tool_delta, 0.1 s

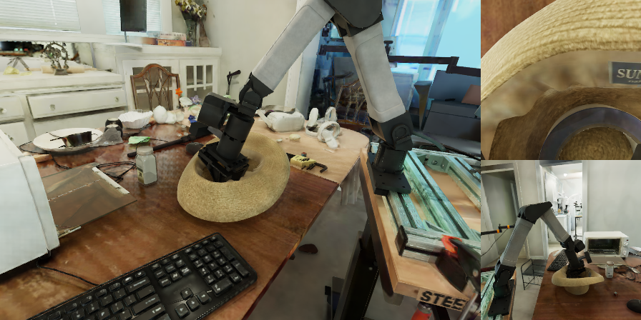R -14 349 582, -32 94 13, 58 9 81, 40. Camera 389, 2 41 91, 100 -5 0

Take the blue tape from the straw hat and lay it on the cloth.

R507495499501501501501
